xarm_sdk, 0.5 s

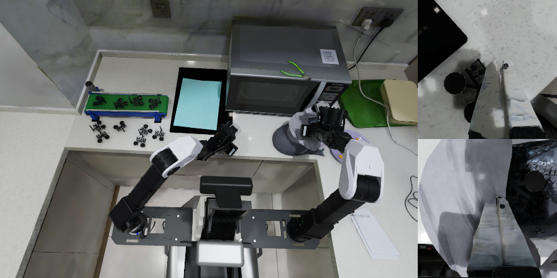R 390 -365 155, 65 0 -76, -1 -100 -1, 4. L 362 -59 48, 51 -52 -68, -72 -70 0, 4. Camera -105 49 970, 46 0 -89, 3 -100 2
right.set_servo_cartesian([390.2, -365.4, 154.5, -179.0, -40.5, -1.2])
right.set_gripper_position(33)
left.set_servo_cartesian([361.6, -59.1, 48.1, 179.8, -46.8, -45.8])
left.set_gripper_position(32)

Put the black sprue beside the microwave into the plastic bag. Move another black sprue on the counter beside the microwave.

right.set_servo_cartesian([391.2, -352.8, 153.4, -179.3, -40.6, -0.9])
right.set_gripper_position(0)
left.set_servo_cartesian([360.3, -67.3, 43.4, 179.8, -47.0, -46.0])
left.set_gripper_position(0)
